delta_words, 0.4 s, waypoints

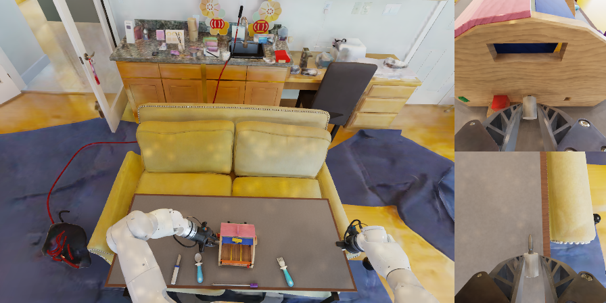R 618 1184 437, 2 97 26, 100 -1 -3, 15. L -21 1199 464, 72 70 -3, -4 1 -100, 15. Camera 1451, 2 74 67, 100 -3 0

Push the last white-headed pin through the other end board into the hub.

R left 122 up 8 away 50 tipaway 2 ccw 27 tipright 2 close 15 L right 0 tipaway 0 close 15
